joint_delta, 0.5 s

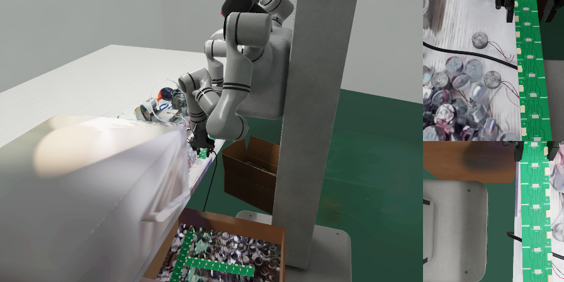R joints 55 116 -141 -105 -131 -101 182, 165 -41 70, 0 0 -100, 100 6 0, 43. L joints 1 -107 117 125 141 95 -136, 158 123 59, 2 -32 -95, -100 -6 0, 30. Camera -219 1145 721, 28 -83 -49, -95 -32 0

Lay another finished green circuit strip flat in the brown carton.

R446410528374537456590507 L674573519530509389571470
